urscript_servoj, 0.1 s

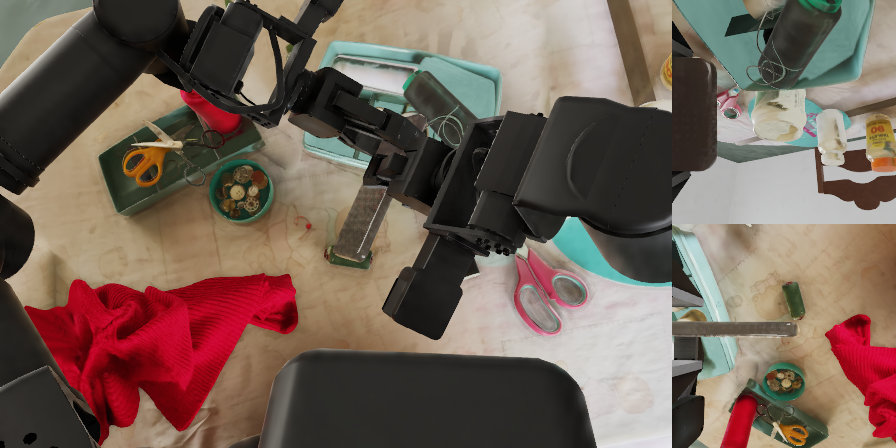R joints -115 -37 115 -146 -14 32 35, 286 39 199, 17 47 -86, 29 81 50, 41. L joints -64 47 -71 -88 144 71 15, 340 39 150, -30 -81 -51, -17 -48 86, 79. Camera 138 -2 864, 15 14 -98, 8 -99 -13
servoj([-2.0125, -0.6541, 2.0058, -2.5434, -0.2403, 0.5577, 0.6099]) # right
rq_move(158) # right
servoj([-1.1112, 0.8270, -1.2472, -1.5337, 2.5161, 1.2380, 0.2579]) # left
rq_move(66) # left

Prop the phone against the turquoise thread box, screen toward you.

servoj([-1.9938, -0.6318, 2.0176, -2.5252, -0.2304, 0.5661, 0.5983]) # right
rq_move(159) # right
servoj([-1.1132, 0.8262, -1.2452, -1.5342, 2.5189, 1.2391, 0.2560]) # left
rq_move(164) # left
